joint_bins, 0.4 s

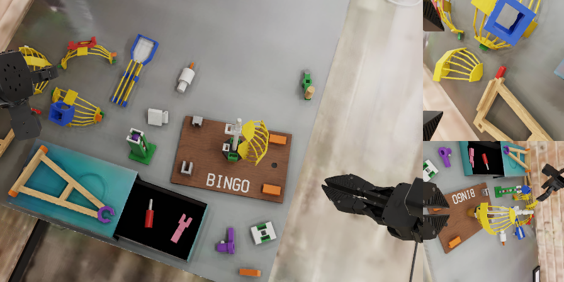R joints -67 -108 87 -144 -67 12 18, 351 -190 180, 44 69 -58, 84 -54 0, 9. L joints -116 39 -153 -61 -34 -25 -21, 645 472 90, 55 21 -81, -26 96 7, 108. Camera 154 42 1013, 33 0 -94, -1 -100 0

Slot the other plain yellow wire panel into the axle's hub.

128 128 128 128 128 128 128 21 128 124 123 133 124 121 134 255
